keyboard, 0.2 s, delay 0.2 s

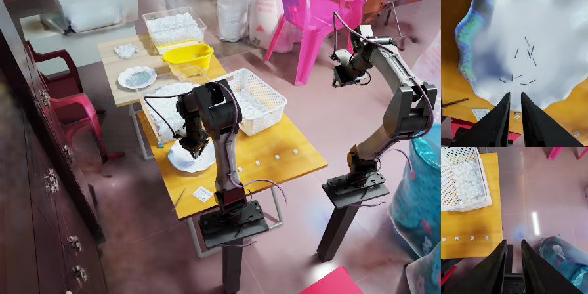R 419 732 1015, -18 87 45, 94 1 34, 23. L -95 943 866, 1 100 -1, 64 0 76, 16. Camera 991, 0 72 69, 100 1 0

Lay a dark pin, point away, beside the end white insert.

L> d1 f2 q8 x1
